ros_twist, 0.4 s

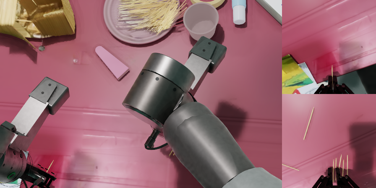R 340 -120 12, -1 0 -100, -50 -87 0, 7. L 259 121 35, 0 0 -100, -42 -91 0, 1. Camera 148 -203 862, 30 17 -94, 6 -98 -17

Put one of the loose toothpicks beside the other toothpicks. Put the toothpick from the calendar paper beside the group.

right_twist: {linear: {x: 0.006, y: 0.003, z: 0.028}, angular: {x: 0.00, y: 0.00, z: -0.01}}
right_gripper: {position: 0.008}
left_twist: {linear: {x: 0.000, y: 0.000, z: 0.000}, angular: {x: 0.00, y: 0.00, z: 0.00}}
left_gripper: {position: 0.000}
